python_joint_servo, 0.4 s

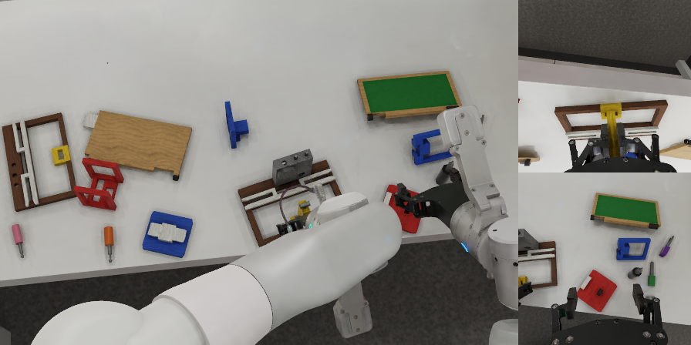R joints 12 -7 1 -102 -38 68 36, 533 -186 135, 66 8 -74, 17 -98 5, 69. L joints -76 -4 113 -52 27 -4 -58, 533 -21 44, 40 9 -91, -23 97 -1, 11. Camera 193 89 1060, 38 -5 -92, -12 -99 0
right.servo_j([0.209, -0.126, 0.011, -1.785, -0.665, 1.189, 0.625])
right.gripper.move(0.069)
left.servo_j([-1.318, -0.064, 1.973, -0.916, 0.477, -0.075, -1.013])
left.gripper.move(0.011)

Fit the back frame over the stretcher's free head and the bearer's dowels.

left.servo_j([-1.320, -0.065, 1.972, -0.911, 0.473, -0.077, -1.016])
left.gripper.move(0.024)
